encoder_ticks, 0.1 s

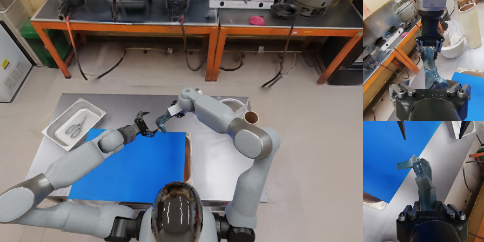R joints -105 -85 72 83 62 -6 -42, 588 49 332, 40 29 -87, 71 49 50, 34. L joints 69 37 -42 -127 -91 19 7, 493 143 388, 71 -46 -54, -71 -50 -50, 92. Camera -94 -15 1304, 54 2 -84, 2 -100 0
852,1079,2863,2987,2752,1978,1570,34,2833,2466,1574,602,1015,2268,2123,92

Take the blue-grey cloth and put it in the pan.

852,1079,2863,2987,2752,1978,1570,0,2968,2520,1502,633,993,2221,2060,93
